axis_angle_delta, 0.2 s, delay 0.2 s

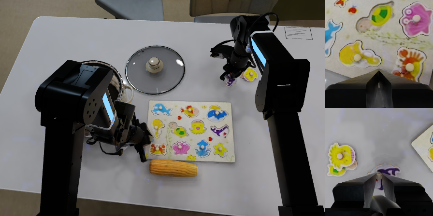R 529 -218 55, 0 1 -100, -68 73 1, 11. L 315 83 20, 22 -46 -86, -96 -25 -11, 0. Camera -1 0 850, 46 5 -89, -1 -100 -6

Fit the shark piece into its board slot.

right position: -0.1 0.1 0.8; rotation: -0.07 0.93 -0.37 0.1; gripper: 0.0
left position: -1.2 1.1 -1.0; rotation: 0.79 0.56 0.25 4.4
